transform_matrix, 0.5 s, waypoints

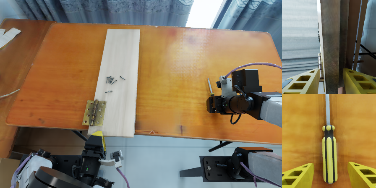R 231 -303 26, 39 1 -92, 2 -100 -1, 49. L 105 151 25, 98 -12 -17, -17 1 -99, 33. Camera -32 -1 620, 46 1 -89, 1 -100 0
right matrix: 0.922 0.024 0.387 0.231 0.020 -1.000 0.014 -0.303 0.387 -0.005 -0.922 0.026; gripper: 0.049
left matrix: -0.125 -0.166 0.978 0.105 -0.992 0.014 -0.125 0.151 0.007 -0.986 -0.167 0.025; gripper: 0.033

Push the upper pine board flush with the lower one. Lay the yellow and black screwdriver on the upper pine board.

right matrix: 0.905 0.040 0.424 0.246 0.033 -0.999 0.023 -0.302 0.425 -0.007 -0.905 0.015
left matrix: -0.185 -0.133 0.974 0.087 -0.982 0.007 -0.186 0.145 0.018 -0.991 -0.132 0.026; gripper: 0.034
